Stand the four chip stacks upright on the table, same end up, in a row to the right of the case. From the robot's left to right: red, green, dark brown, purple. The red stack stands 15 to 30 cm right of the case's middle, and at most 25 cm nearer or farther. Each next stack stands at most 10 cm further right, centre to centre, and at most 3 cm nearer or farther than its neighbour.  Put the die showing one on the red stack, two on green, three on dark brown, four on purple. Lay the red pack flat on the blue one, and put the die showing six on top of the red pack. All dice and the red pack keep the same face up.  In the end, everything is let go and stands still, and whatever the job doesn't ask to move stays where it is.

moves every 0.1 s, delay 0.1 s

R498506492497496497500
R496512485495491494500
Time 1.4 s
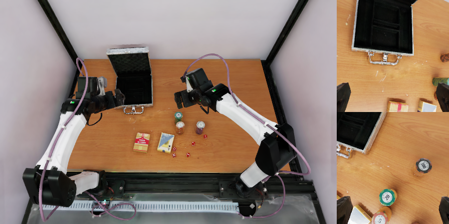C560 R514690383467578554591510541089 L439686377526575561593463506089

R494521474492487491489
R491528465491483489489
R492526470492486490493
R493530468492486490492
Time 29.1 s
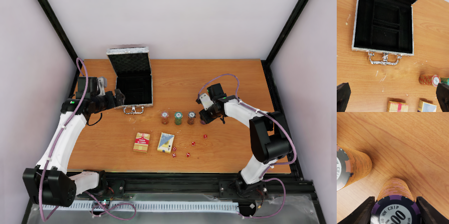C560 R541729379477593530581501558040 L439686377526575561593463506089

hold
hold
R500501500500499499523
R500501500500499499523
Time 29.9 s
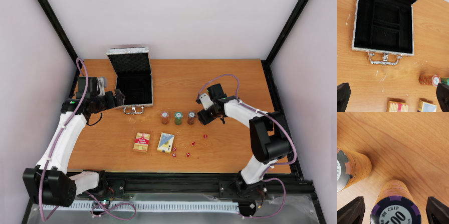C560 R541729379477592531581500558062 L439686377526575561593463506089

R501501498
R501487498
R501474498
R501459494499503499500
R500444494501507500500
R500452480502514500491
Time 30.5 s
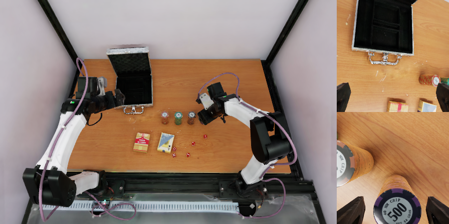C560 R541726378478593529581501558062 L439686377526575561593463506089

R500467465502520500491
R502485464500519500494
R506503459498521499492
R508511462498524499492
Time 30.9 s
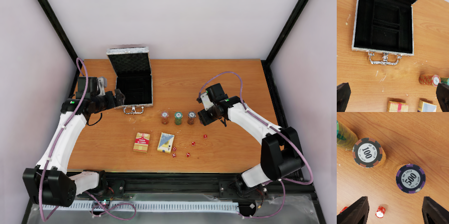C560 R540716369482592535588500547052 L439686377526575561593463506089

R507511465499523499494
R505511471502523500494
R505510480504523501494
R505513484504522500500
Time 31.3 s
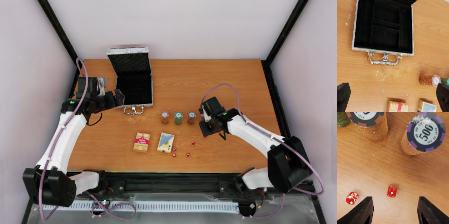C560 R541722358489594534594499534043 L439686377526575561593463506089

R504511488504519500500
R502508498504515501500
R502506504504511502500
R501505507504508502500
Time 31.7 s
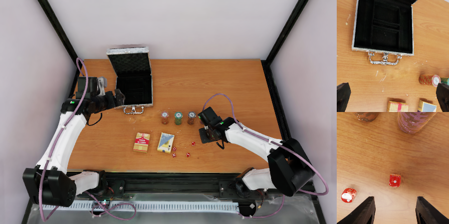C560 R541728352494594535598498521041 L439686377526575561593463506089

R500506507503506501500
R501507506502505501500
R501507505502504500500
R501507505502504500500
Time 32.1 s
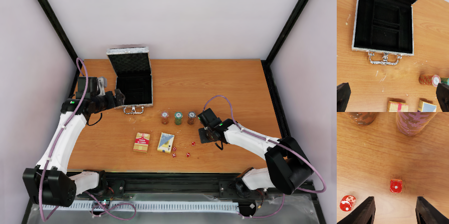C560 R541731353494593536598500518041 L439686377526575561593463506089

R501506504501503500500
R501504504501503500500
R502501503501503500500
R502499503501503500500
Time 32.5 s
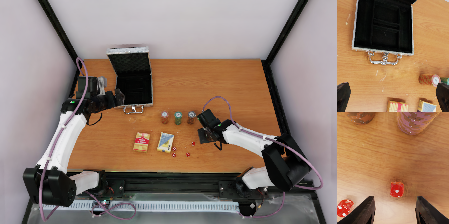C560 R540732354493593537598500518041 L439686377526575561593463506089

R502499502501503500500
R502499501
R502499501
R503499501
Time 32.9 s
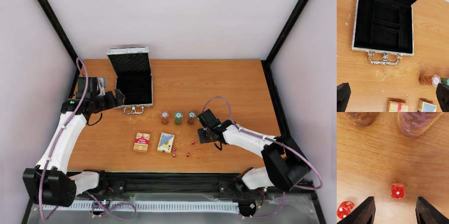C560 R540732354493593537598500518041 L439686377526575561593463506089

R503499501
R503499501
R502499501
R502499500
R502499500
R503499501
R503507504500504499500
R503514507500506499500
R501519507500506499500
R501519507501505500500
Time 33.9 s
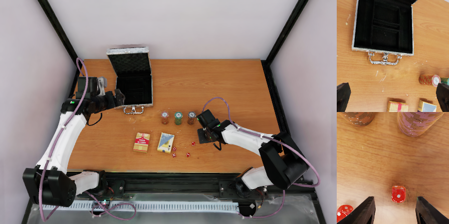C560 R540736355494593535599500516041 L439686377526575561593463506089

R500510507503504500467
R500502507503503501467
R500498507503503500479
R502498505502503500494
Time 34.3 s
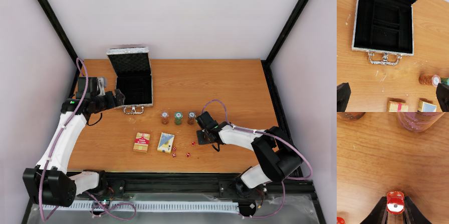C560 R540739355494593536599500515015 L439686377526575561593463506089

R502498504502503499494
R502498503501503499493
R502485503
R502471503501502499490
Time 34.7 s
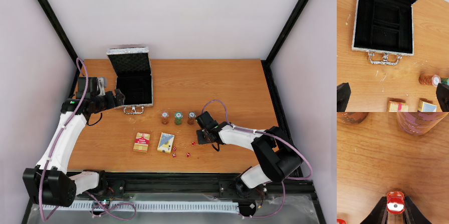C560 R540739356494593537599500515015 L439686377526575561593463506089

R487454509501499499490
R471439518503496501490
R461444522502495500490
R462458516500494499490
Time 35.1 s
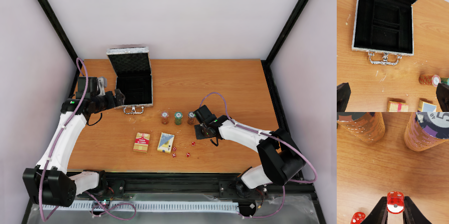C560 R532724361490591540598503518015 L439686377526575561593463506089

R467475510497495496490
R479486504496497496490
R476484508498498497490
R471481512499498498490
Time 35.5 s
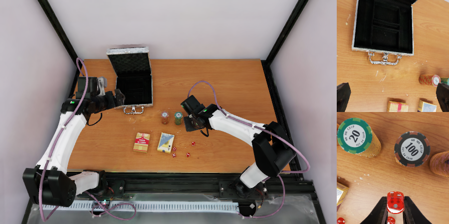C560 R523720364490592537597501524015 L439686377526575561593463506089

R463479516500497499490
R469482513500497499490
R470484512500497499490
R470486512500497498490
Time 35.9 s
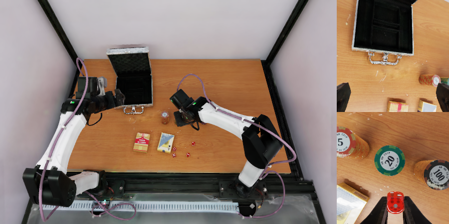C560 R512716369488592536596501529015 L439686377526575561593463506089

R462485516500496499490
R468487512500496499490
R470494511500495499490
R473499509499494498490
